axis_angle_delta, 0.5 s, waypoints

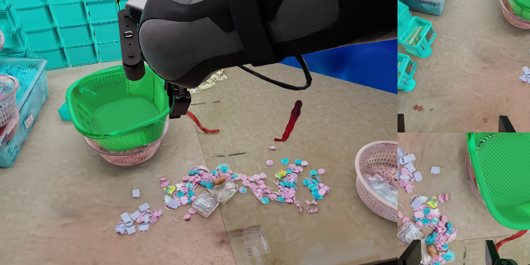R 555 -11 303, 26 10 -96, 96 -3 26, 64. L 346 352 382, 45 0 -90, -3 -100 -1, 88. Camera 60 45 712, 69 -15 -71, -22 -98 0

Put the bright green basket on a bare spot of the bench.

right position: 6.2 7.2 -6.0; rotation: -0.36 0.05 0.93 18.1; gripper: 6.2
